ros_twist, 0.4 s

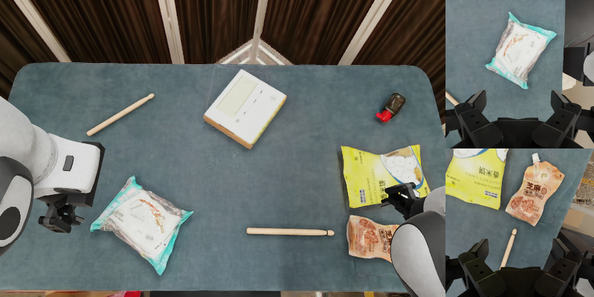R 314 -372 229, 3 1 -100, -94 -35 -3, 85. L 326 247 299, -2 0 -100, -100 1 2, 85. Camera 212 -16 858, 37 1 -93, 5 -100 1

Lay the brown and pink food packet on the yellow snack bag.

right_twist: {linear: {x: -0.030, y: -0.181, z: -0.121}, angular: {x: 0.02, y: 0.00, z: 0.47}}
right_gripper: {position: 0.085}
left_twist: {linear: {x: 0.000, y: 0.000, z: 0.000}, angular: {x: 0.00, y: 0.00, z: 0.00}}
left_gripper: {position: 0.085}
